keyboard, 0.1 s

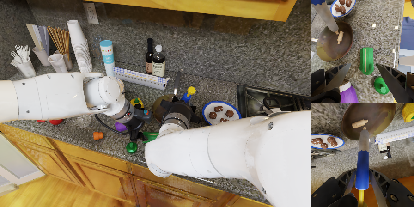R 113 482 482, 29 28 91, -89 -27 37, 27. L -36 598 422, 42 89 16, -8 21 -97, 68. Camera 668, 0 72 69, 100 0 0

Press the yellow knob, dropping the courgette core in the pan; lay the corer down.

R> a1 f1 w1 l1 x27 L> d1 r14 s1 k1 x40
